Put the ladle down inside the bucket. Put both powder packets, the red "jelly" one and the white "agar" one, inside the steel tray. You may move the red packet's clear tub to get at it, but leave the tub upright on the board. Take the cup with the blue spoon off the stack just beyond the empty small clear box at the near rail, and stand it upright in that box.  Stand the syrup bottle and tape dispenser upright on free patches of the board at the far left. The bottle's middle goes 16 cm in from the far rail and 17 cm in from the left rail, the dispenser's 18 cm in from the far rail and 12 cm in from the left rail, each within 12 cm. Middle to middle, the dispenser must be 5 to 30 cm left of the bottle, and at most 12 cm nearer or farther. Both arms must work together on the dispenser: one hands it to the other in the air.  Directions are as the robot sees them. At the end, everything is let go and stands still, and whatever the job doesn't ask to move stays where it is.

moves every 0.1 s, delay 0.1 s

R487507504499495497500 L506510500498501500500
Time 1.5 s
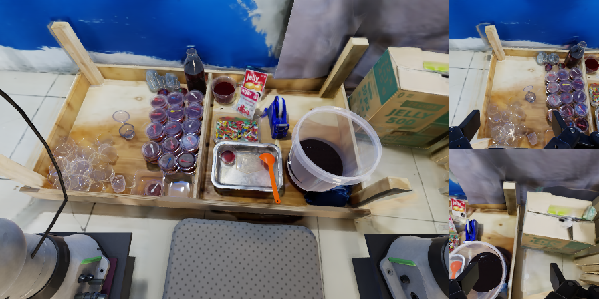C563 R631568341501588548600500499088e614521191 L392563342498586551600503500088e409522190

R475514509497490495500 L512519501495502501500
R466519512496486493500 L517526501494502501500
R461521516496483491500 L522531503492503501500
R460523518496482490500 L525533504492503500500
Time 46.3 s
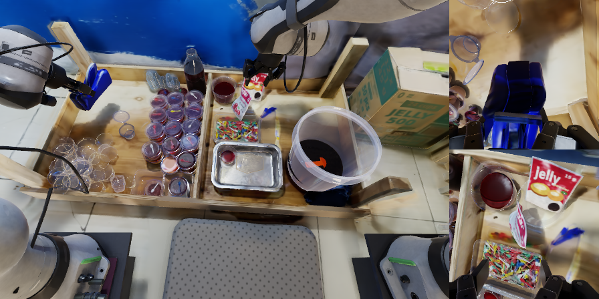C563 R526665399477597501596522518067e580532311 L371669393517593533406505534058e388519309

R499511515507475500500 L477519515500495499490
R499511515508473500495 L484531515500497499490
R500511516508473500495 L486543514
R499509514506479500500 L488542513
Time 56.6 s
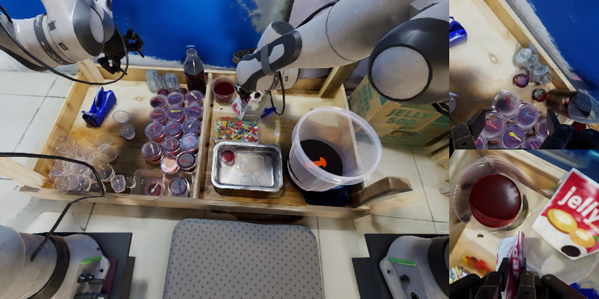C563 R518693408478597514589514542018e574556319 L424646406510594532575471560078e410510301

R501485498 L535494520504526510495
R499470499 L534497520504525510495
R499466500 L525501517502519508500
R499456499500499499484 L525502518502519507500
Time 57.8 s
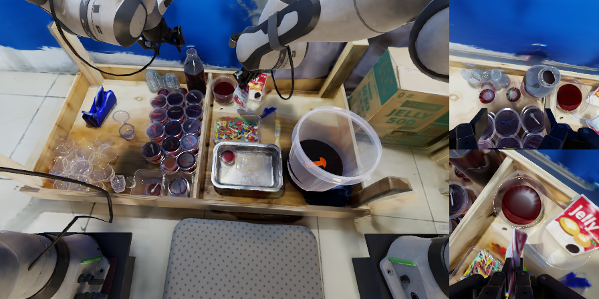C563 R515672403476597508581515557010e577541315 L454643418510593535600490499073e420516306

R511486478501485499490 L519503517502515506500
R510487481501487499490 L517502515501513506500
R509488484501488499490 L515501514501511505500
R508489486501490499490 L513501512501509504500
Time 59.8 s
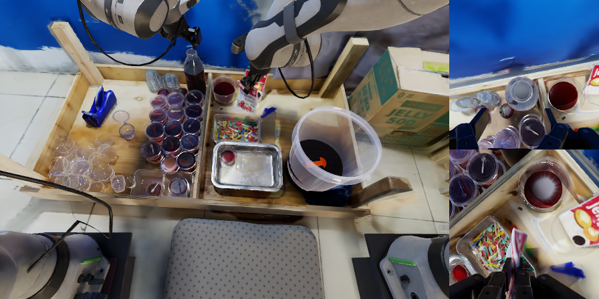C563 R519667394476597503567514573010e582532312 L464644426509593536597501474073e424522311

R499502503
R499502503
R498502503
R498502502
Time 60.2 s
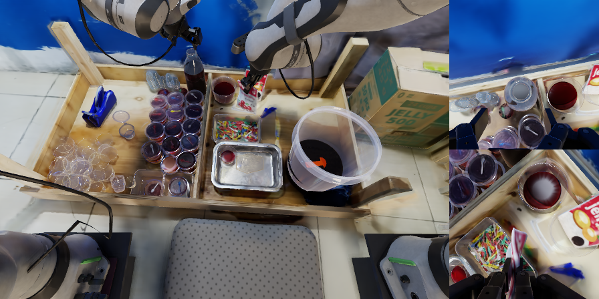C563 R519667394476597504567514573010e582532312 L465644425509593536597501474073e424522311

R498502502
R498502502
R499502502
R499502502
R499502502
R499502502
R498502502
R498501502
R498500502
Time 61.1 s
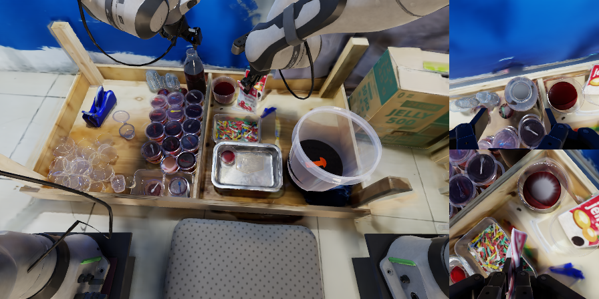C563 R519667394476597504567514573010e582532312 L465644426509593536597501474073e424522311

R498500502
hold
hold
hold
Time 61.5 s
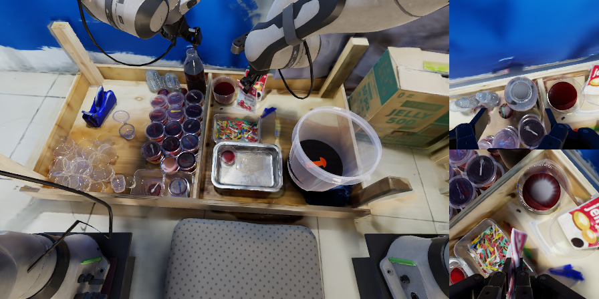C563 R518667395476597504567513573010e582533313 L465644425509593536597501474073e424522311

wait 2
R504500484494496503490 L502509504
R507500469490491506490 L504520509
R509500467489491506490 L504522511
R514498459487489507490 L506528515
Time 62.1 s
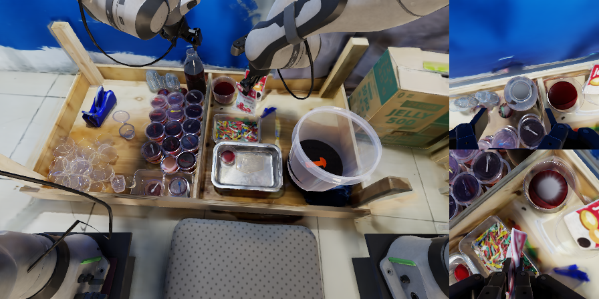C563 R518669391473596498563519575010e585533314 L465647426509593535597501474073e424523312

R515496452485488508490 L507531518
R512494455486489508490 L506526517
R513492451486488509490 L507527518
R514491447485487509490 L507528519
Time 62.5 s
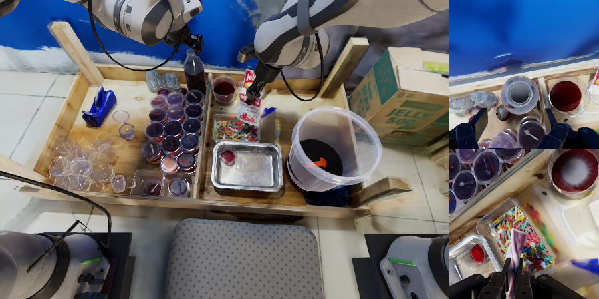C563 R521670381468593483553532578010e591532317 L465654428508594534597500475073e426529316

R512490453487489508490 L506523518
R512492451486488508490 L506522517503500499500
R512495448485487509490 L506521517503501499500
R510495456487489508490 L505516516503501499500
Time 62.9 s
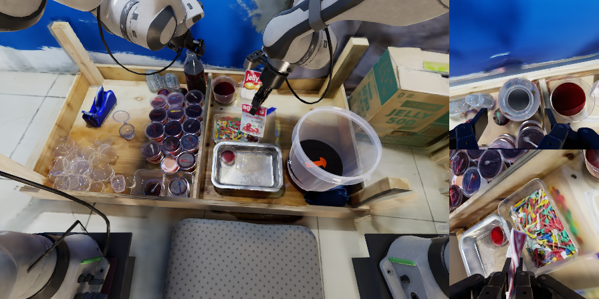C563 R524671369465588467542546579010e596533318 L466660430509594533597500475073e426533319

R510501455486489509490 L505514515503501499500
R509506453485488510490 L505512513504500499500
R506506460487490509490 L504509512503500499500
R505511460486490510490 L503507510503500499500
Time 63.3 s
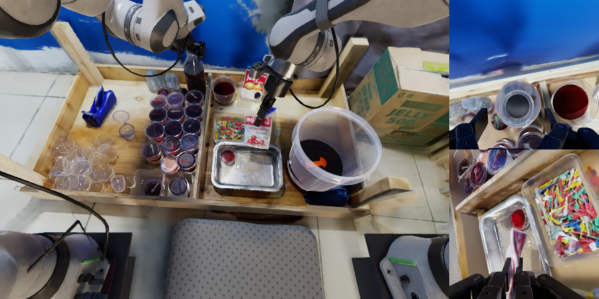C563 R527673358464581453530558576010e599535320 L467663431509594533597500474073e427536321

R504514458485489511490 L503505509503500499500
R501510467487491510490 L503504508503500500500
R501511470487491510490 L503503508503500500500
R501512471487490510490 L503503507503500500500
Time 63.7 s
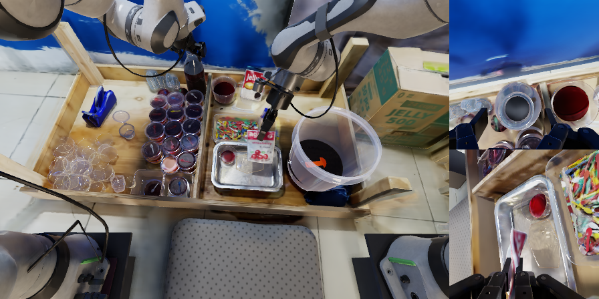C563 R529678348464572441519568571010e600540324 L467663432509594534597500474073e427537321

R501511474488490509490 L502503506503500500460
R501512477489491509490 L501503504502500500460
R501510483491492507490 L500502503501500500460
R501508488492494506490 L500500502501500500460
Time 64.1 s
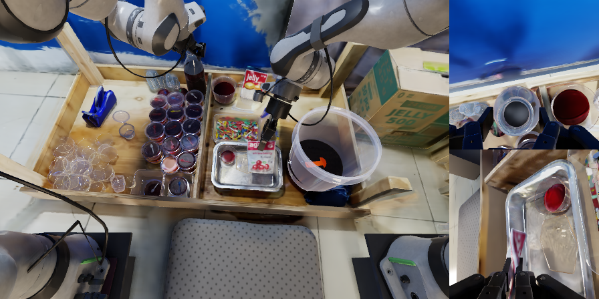C563 R530683341465563431509576565009e601548327 L467664434510593536597500474051e427539322

R501513491494495505490 L500499501501500500460
R502519492496496504490 L500499500500500501460
R502522493497497503490 L500499500500500500460
R502523494498498502490 L499499500500500500460
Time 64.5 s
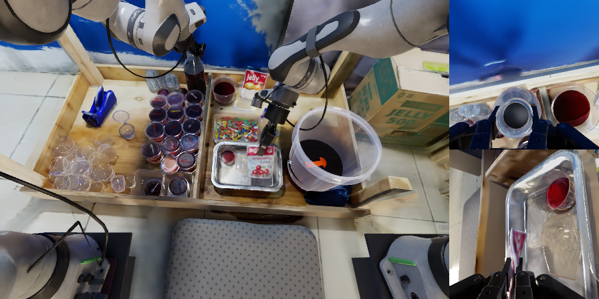C563 R530688339465560428506578562009e601554329 L468664434509593536596500474040e428539322

R502519496498498502490 L499486500500499500460
R502515499 L499472500
R502509500 L499459499
R502504501 L499446499
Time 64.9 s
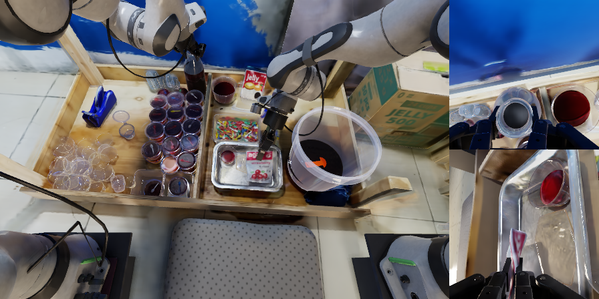C563 R529694338464559427505579561009e600559330 L468664434510593536597500474040e428538321

R503500500 L499436498
R503498499 L499430496
R503498498500497501530 L499429493
R503498497500497501531 L499431490
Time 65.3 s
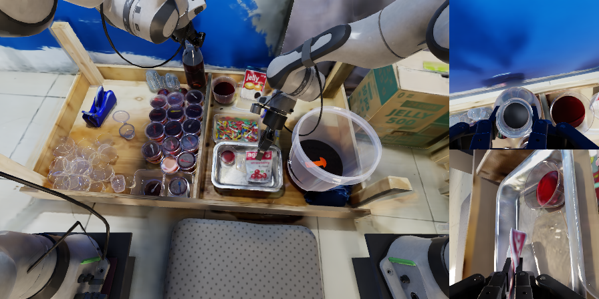C563 R529694339464559427505579561011e600560331 L468651437509592538597501475040e427533319

R507490505500498501529 L496435486
R510481513500498500520 L493437484
R511475521501499499510 L479447479498500499490
R512470526 L466456475498498499490
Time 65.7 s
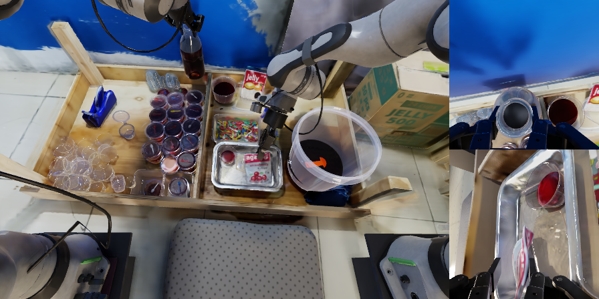C563 R530692341465559427503578562040e601560330 L467638437508592538597501476040e425526314

R510473521502500499500 L465467475
R505475523507501497500 L460475473498498500490
R500477526512502495500 L458479472499497500490
R498480523513502494500 L465480474
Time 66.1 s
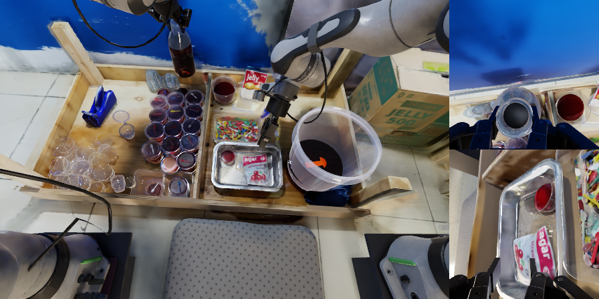C563 R531686350464562431503575566039e601556330 L455635433506593536598501480040e421520311

R495480525517503492500 L463479475500498499490
R493481525519503491500 L460478476501497499490
R495483520517503491500 L464477479502498499490
R496482522518504490500 L461477478502498499490
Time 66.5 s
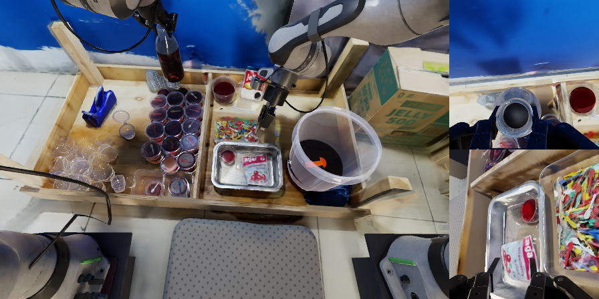C563 R527681359466574442506563577039e599549327 L444636429504594535599501484040e417517308

R497482525519505490500 L459478477502497499490
R500484522517505491500 L465478478502498499490
R501484523518505491500 L462478477502498499490
R501484526519505491500 L461478477502497499490
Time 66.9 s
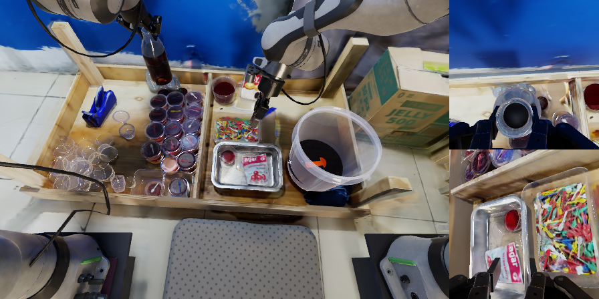C563 R524677368469584456511549587039e595542323 L432636425503594535599501489040e413514306

R503487523517505492500 L466478479502498499490
R503487525518505492500 L463478479502498499490
R504487527519506491500 L461478478503498499490
R505489524517506492500 L467478480503498499490
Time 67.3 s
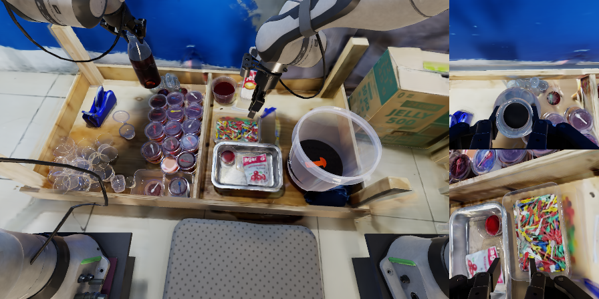C563 R522675377473592473515532594039e592538320 L421636422502594535600501493040e410512303

R506490528518506492506 L465478479503498499490
R507490534519506493506 L463479478502497500490
R508492531516505494500 L470478480502498500490
R510494534515505495511 L473478482
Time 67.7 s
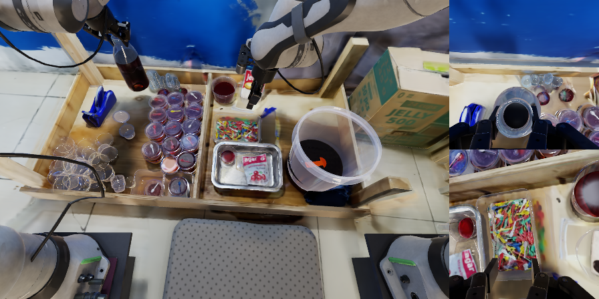C563 R522673387478597490518514597046e588536317 L409637418500594535600501498040e406510301

R511496538514506495511 L476478483503499499490
R512498542514506495508 L479478485503499499490
R512502546514506496510 L483479486503499499490
R511507549514505496510 L487479487
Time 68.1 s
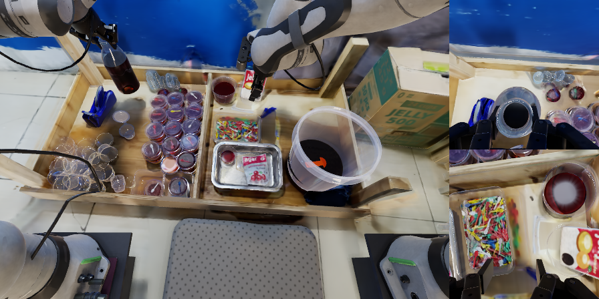C563 R525672398483598503520501598060e585537317 L401637415499594535600501501040e404509299

R510511548514505497507 L491479489
R510514548514505497508 L496478491503501500490
R509514545513505498508 L500478493503502500490
R508513541512505498506 L503478494503502500490
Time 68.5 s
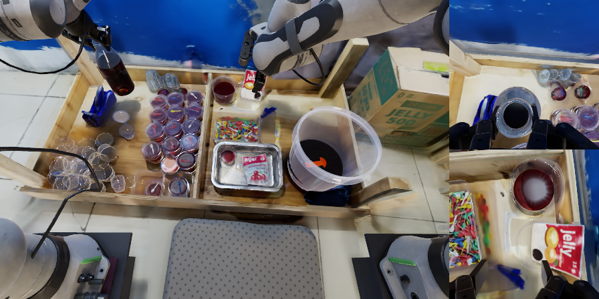C563 R529675410486598515521488597075e583541318 L397637413499594535600501502040e403508298

R505509531509505499500 L504478494503502500490
R503507527508505499506 L504478494503502500490
R502505524507505500505 L504479494503502500490
R502504523507504500505 L503480495
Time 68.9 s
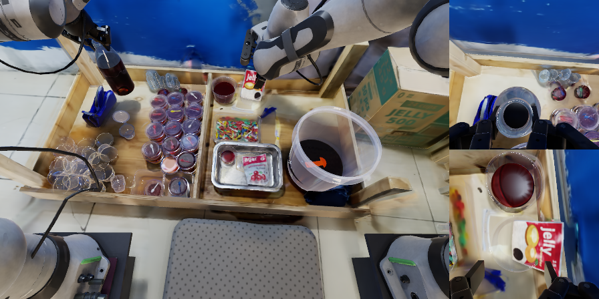C563 R531677417489597522522481596081e581546319 L398636413499593536600501501040e403507297

R503504521506504500500 L501483496
R503505519506504500500 L500488498
R502504514505504500500 L499494500
R502504513505504500500
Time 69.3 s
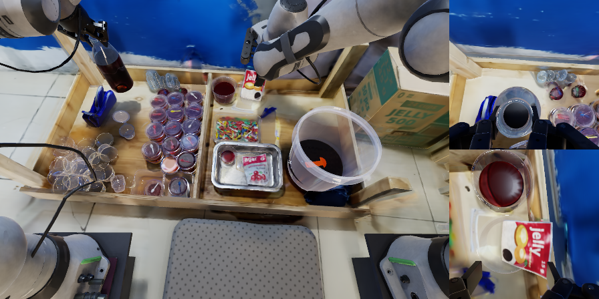C563 R532678421490596525521477595081e580548320 L398631412499593538600501500040e403505294

R502503513505504501500 L500503502
R502503515505504501500 L501504503
R503503514504504501500 L501504503
R502502512504504501500 L501503503
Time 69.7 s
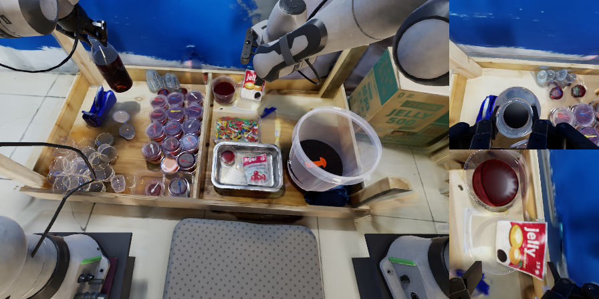C563 R533678424490596527521475594081e580550320 L398631411499593538600501500040e403505293

R501502509503504501500 L500503503
R500501507503504501500 L500503504
R500501506503504501500 L500503504
R500501506503504501500 L500502504
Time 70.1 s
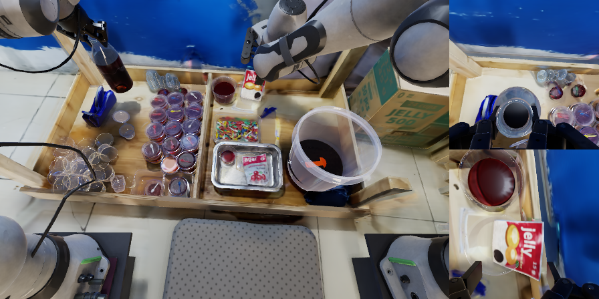C563 R533679425490595529522474594081e579551320 L398631411500593537600501500040e403505293

R501501504502503501500 L500500504
R501501503 L500499505
L500499504
L500499503
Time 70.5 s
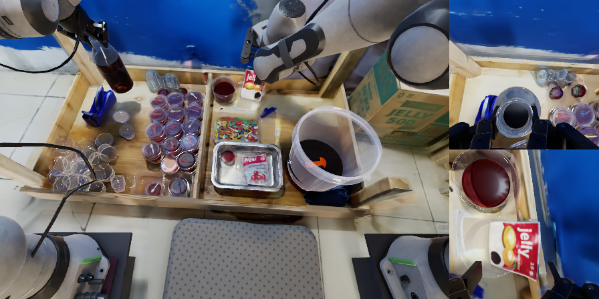C563 R533679426490595530525473593081e579551320 L398631412500593537600500500040e403505294

hold
hold
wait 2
R500507502501498499500 L500515499
R499514504503496499500 L500530499
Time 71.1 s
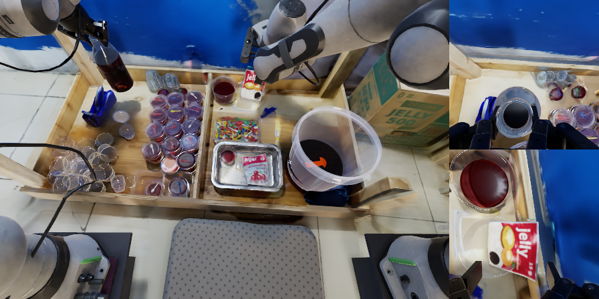C563 R533679426490595531525472593081e579552321 L398632412500593537600500500040e403506295

R499518506504495499500 L500539499
R499518506504495499500 L500547499
R499516506503495499500 L500550499
R499511506502496499500 L500544500
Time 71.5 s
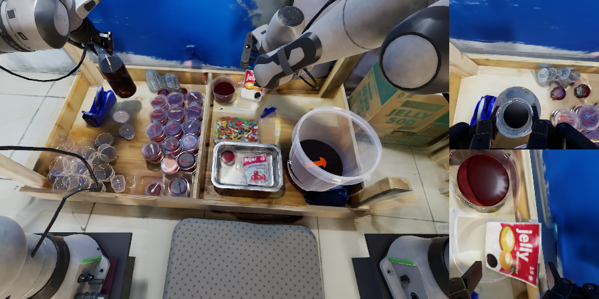C563 R533684427490594534522469593081e578555321 L398644412500593537600500500040e402510301

R498514509502496499500 L499543502
R498519511501497500500 L499542503
R497523512501497500500 L499539503
R497525512 L499536503
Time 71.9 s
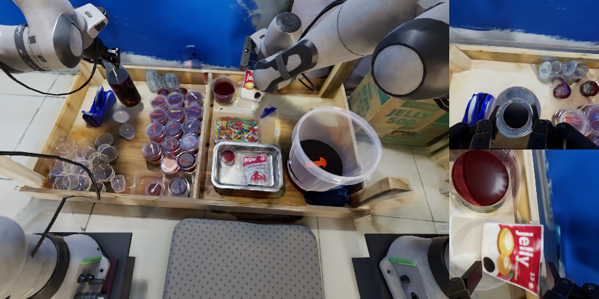C563 R532688428490593534521468592081e578560322 L399657411500593537600500501040e401517309

R498521511 L499528503
R499516511 L499521503
R500509509 L499511502
R500504507 L499505501
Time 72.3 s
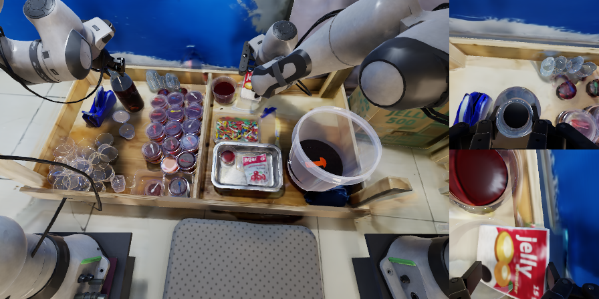C563 R531694430490593535521467592081e578566323 L399664412500593537600499501040e401522314

R499500498498498500494
R498498489495498500494 L499502498
R497494482489498502478 L499502498500501501532
R496490475484498503482 L499502498500501501532
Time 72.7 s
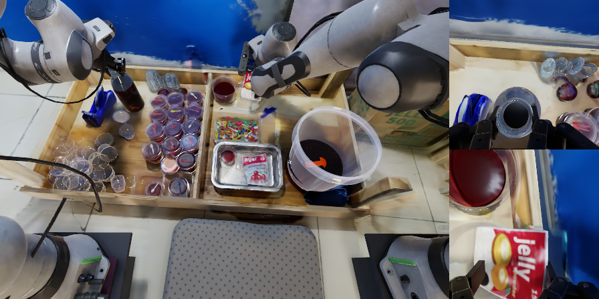C563 R531695430490593534521468593072e579567324 L398664412500593537600499501040e401522314

R496488474479498504471 L499502498500501501532
R497485476478497505481 L499505494498500501524
R496489477479497505479 L500507490497500500516
R495495478481497505489 L501507490497500500507
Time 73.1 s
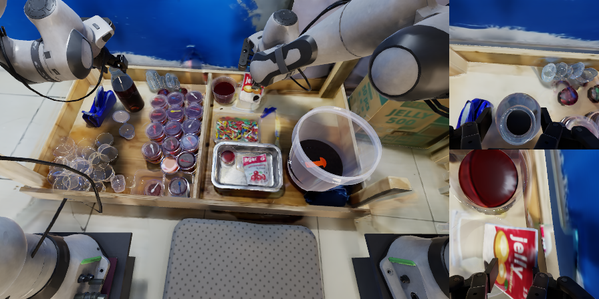C563 R531691426488598518522485596043e582565325 L398663414499592540600501500072e401522314

R494498481485497505487 L501494485
R492498485488497505500 L501481481
R491498489491497505500 L501467478
R491499491493497505500 L501455475
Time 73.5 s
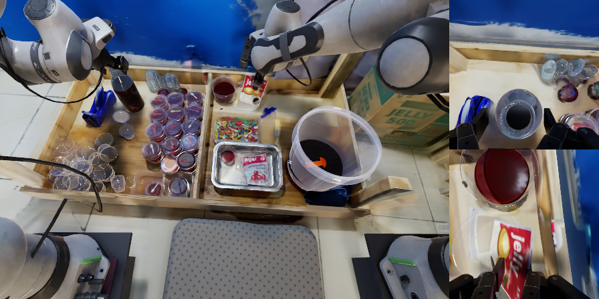C563 R531691422487599508522495597029e585565326 L398661412499592539600501500071e402520312

R492499492494497504470 L501450469
R492499493495497504470 L501448464
R493498493495497504474 L500456465
R495484495497497503481 L500455460
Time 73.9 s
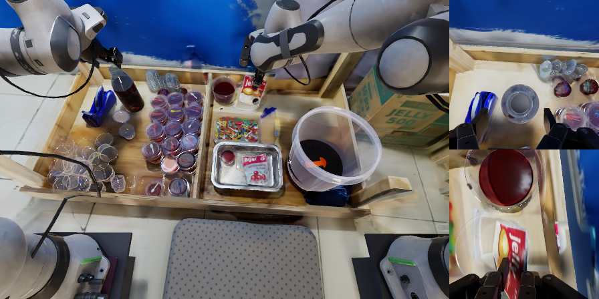C563 R530690422485599505522498597016e585565327 L398648407499592539600501500071e403511302

R498471496498497502484 L500452456
R499458495498497502486 L500450454
R500448493498498502489 L500449454
R502447489497498501492 L500458461
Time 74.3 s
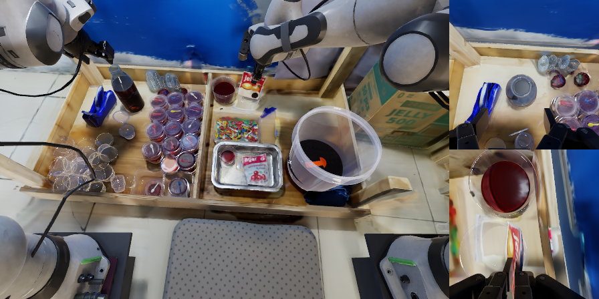C563 R529683424484599507522497597007e585562326 L398636398499592538600501500071e403503289

R503451485496498501493 L501468468
R503459482496498501493 L501479475
R503471481496498501493 L501488482
R504477481496498501493 L500494487
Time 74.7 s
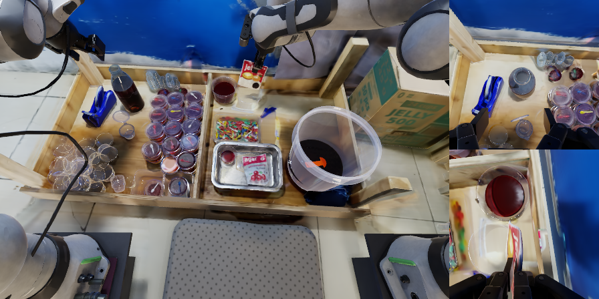C563 R528671425484598507522496598006e586555325 L398628392499592538600501500071e404498278

R503480481496498501493 L500497491
R503481482496498501494 L500498493
R503480483496498501494 L500497495
R502481484496498501494 L500497495
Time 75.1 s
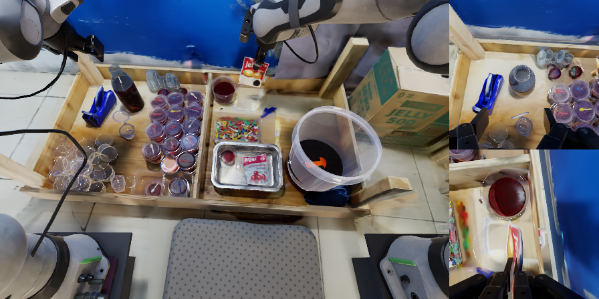C563 R529668425484599507521497598006e587552324 L398628391499593538600501500071e405497277

R502481484496498501494 L500497496
R502482484496498501494 L499497497
R502483484496498501494 L500498498
R502486484497499501494
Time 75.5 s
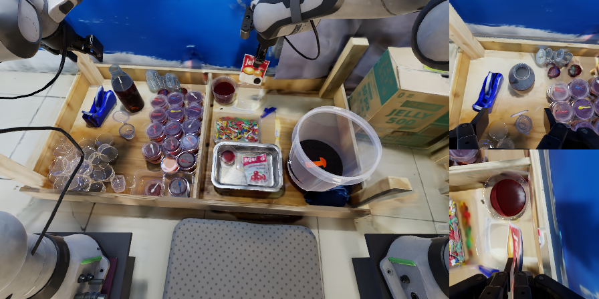C563 R529665425485599506521497598006e587550324 L398627390500593537600500500071e405497276

R502488484497499502494
R502491484497499502494
R502491485497499502494
R502492485497498501494
